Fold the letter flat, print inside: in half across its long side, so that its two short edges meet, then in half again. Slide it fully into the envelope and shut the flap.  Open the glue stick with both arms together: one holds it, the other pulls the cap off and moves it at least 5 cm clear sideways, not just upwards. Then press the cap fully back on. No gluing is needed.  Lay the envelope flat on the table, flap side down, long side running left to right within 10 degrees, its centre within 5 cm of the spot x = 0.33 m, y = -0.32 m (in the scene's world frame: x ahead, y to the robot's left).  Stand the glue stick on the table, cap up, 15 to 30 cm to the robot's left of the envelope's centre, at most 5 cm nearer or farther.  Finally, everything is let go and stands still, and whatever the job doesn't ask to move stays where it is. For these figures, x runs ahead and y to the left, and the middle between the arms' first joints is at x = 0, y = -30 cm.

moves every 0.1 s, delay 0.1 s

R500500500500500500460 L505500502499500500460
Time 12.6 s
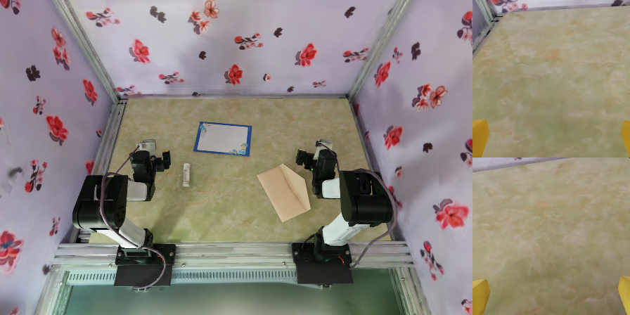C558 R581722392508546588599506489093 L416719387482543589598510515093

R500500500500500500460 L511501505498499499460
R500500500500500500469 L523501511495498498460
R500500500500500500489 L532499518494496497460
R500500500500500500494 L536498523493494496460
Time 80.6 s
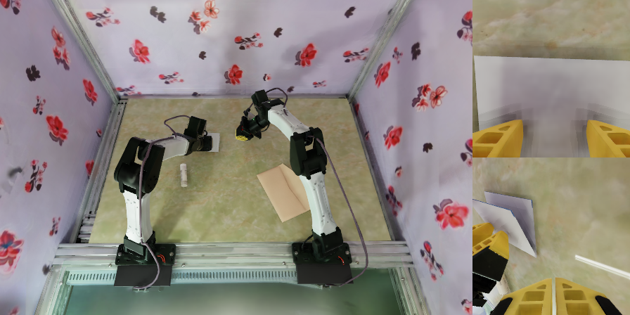C558 R502723409436576498576564498000 L464733408509581558599494491043

L499513497500513507500
L499516497499509504500
L499517497499506502500
L499519497499504501500
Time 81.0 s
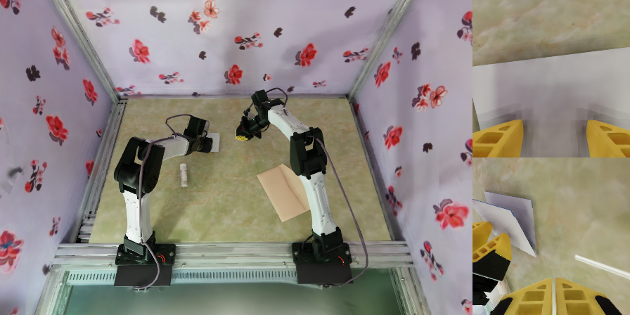C558 R502723409436576498576564498000 L464733408510581557598501482043

L499520497499503500500
L499518498
L500517499
L500516500
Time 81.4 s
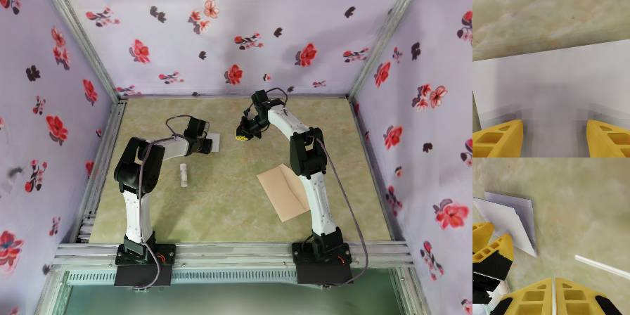C558 R502723409436576498576564498000 L464734408510582557598501482043

L500516500
L500516499
L500516499
L500512499
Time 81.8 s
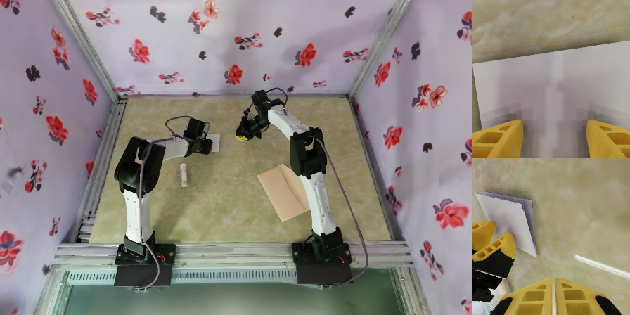C558 R502723409436576498576564498000 L464736408511581557598501481043

L500507499
L499507497
L499507496
L499507496497500501500
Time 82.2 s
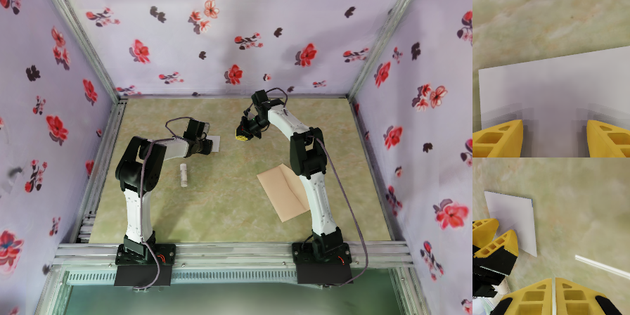C558 R502723409436576498576564498000 L464736409512580558598500480043

L499506495497500501500
L499506495497500501500
L497510492495500502500
L496513488493500503500
L497517480491500503500
L498522473488500504500
L505521465489500504500
L509520458489500504500
L514520451489500505500
L520520444487501504500
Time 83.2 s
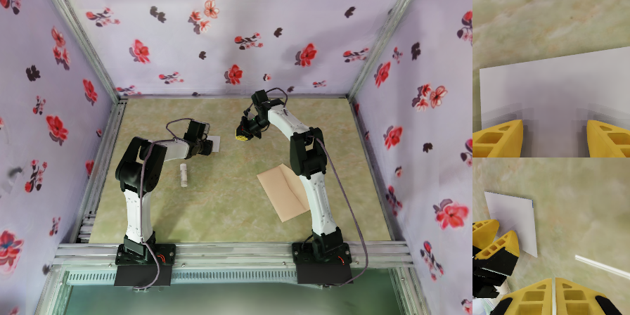C558 R502723409436576498576564498000 L466736407511579560598501481043

L521520442487501504500
L520520442487501504500
L518520442487500505500
L517520443487500505500
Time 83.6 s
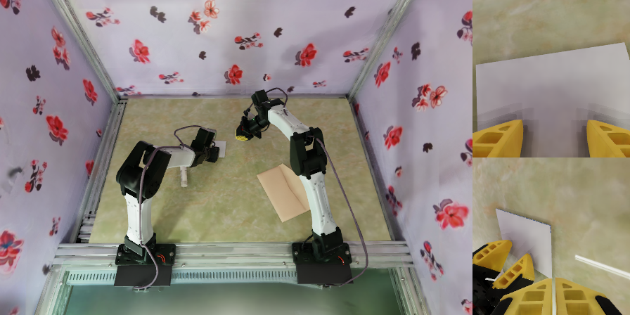C558 R502723409436576498576564498000 L474736399511579561598501480043

L516519443487500505500
L513519444487501505500
L507519450487501506500
L504519454487501506500
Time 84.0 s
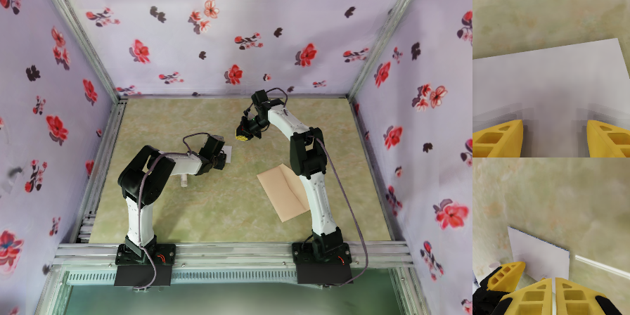C558 R502723409436576498576564498000 L481736391511578561598501481043

L503519456487501506500
L503518456487501506500
L502519456487502506500
L500519458486502506500
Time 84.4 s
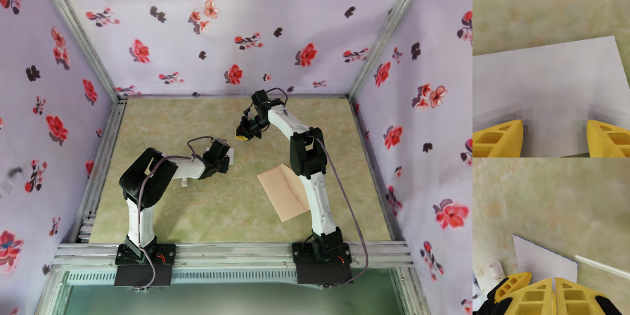C558 R502723409436576498576564498000 L484736388511578562598501482043

L499519459486502506500
L499518459486503506500
L499518459487503506500
L499518459487503506500
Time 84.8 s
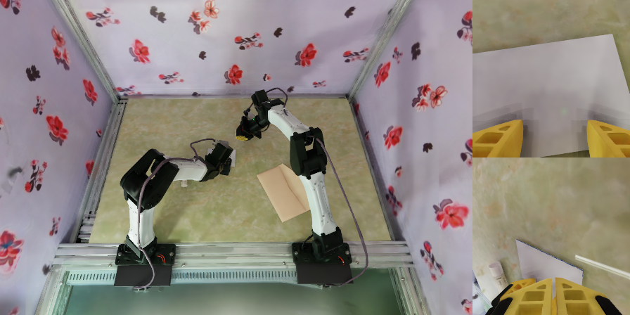C558 R502723409436576498576564498000 L486736386510578562598501483043

L497518462487503506500
L495518464487503506500
L493518466486503506500
L493518466486503506500
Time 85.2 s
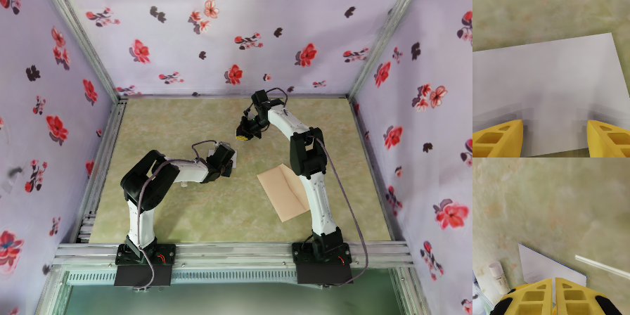C558 R502723409436576498576564498000 L487736385510578562599500483043

L494518466487503506500
L493518466487504506500
L493518466487504506500
L493518466487504506500
L493518467487503506500
L493518467487503506500
L492518463487503506500
L491518458487503506500
L489518454487503506500
L488518453487503507500
L487518456487503507500
L486517458487502507500
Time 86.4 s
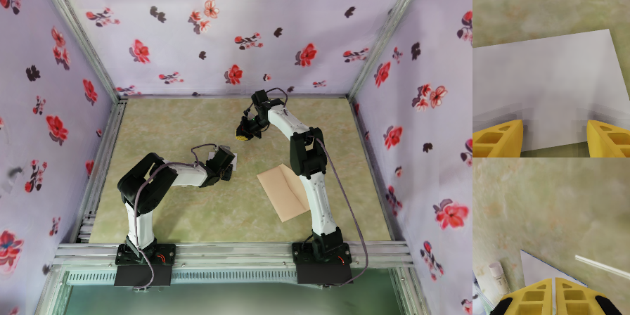C558 R502723409436576498576564498000 L487736380512578561598500481043

L485517461488501507500
L485517461488501507500
L485517462488501507500
L484517462488501507500
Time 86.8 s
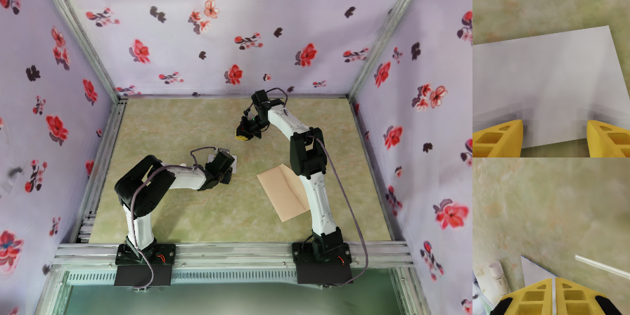C558 R502723409436576498576564498000 L487736376512579561598500480043

L485517465489501507500
L485517468489500507500
L486517470489500507500
L486517471489500507500
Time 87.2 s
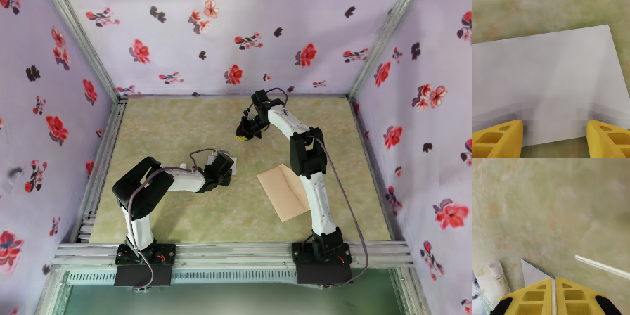C558 R502723409436576498576564498000 L486736375513579561598500480043

L486517471488500507500
L486517471488500507500
L486517471488500507500
L486517471488500507500
L486516471489500507500
R499501498501498500540 L488512475490500506500
R498501497502496499540 L490508479491500505500
R496502493505490497540 L493499484493500504500
R495502489507486496540 L496490488494500503500
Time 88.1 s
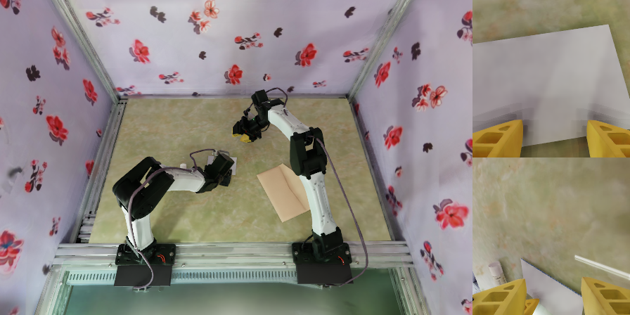C558 R502723409436577498577564500046 L486736375513579561598500480043

R494503487510481494540 L496480489495501502500
R491504484511478493527 L497471491496501502500
R488505481512476492511 L496467490500505499500
R488508480512475491500 L497461493505509496500
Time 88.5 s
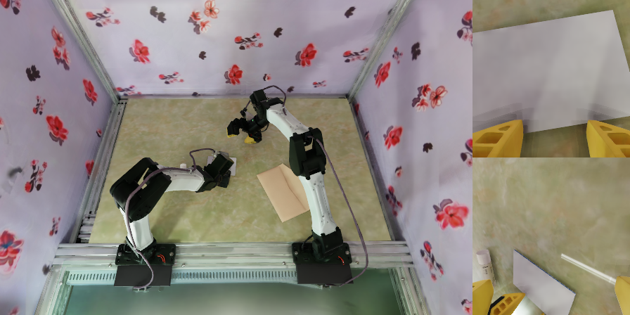C558 R500721406439579495577560521091 L484736371510584554597502478043

R491511480511475491500 L497459494511515492500
R492510481511475491500 L494463493513518491500
R493511482511475490500 L495465496516521489500
R493513481511475490500 L500462499518523487500
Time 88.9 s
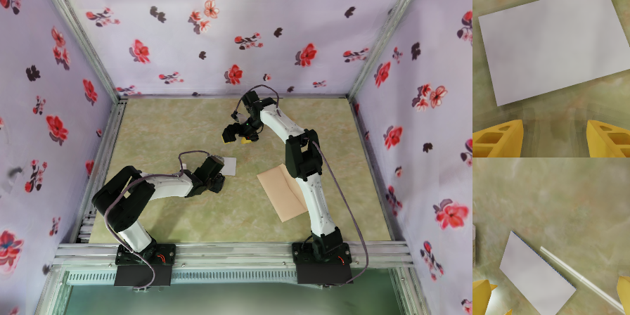C558 R498721401446584492573551545091 L478733364520583553593500464043

R493514480511474490500 L504459501520525485500
R493515480511474490500 L506456502521526484500
R494514480511475490500 L507456501522526484500
R494513481511475490500 L506456499522527484500
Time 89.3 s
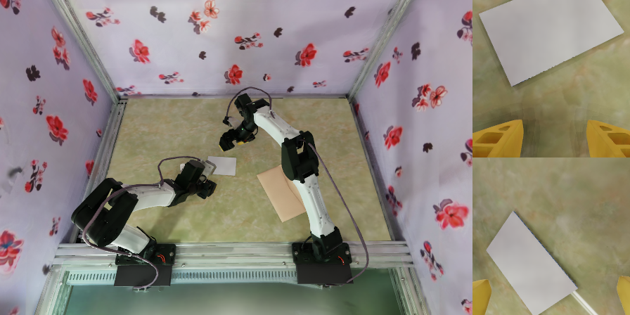C558 R495723396454588490563540567091 L473731360538576553584496445043

R495512480511475489500 L507457498522527485500
R496511479510475489500 L507457498522526486500
R496510479510475489500 L509460499520523487500
R497509479511475489500 L510462500518519489500
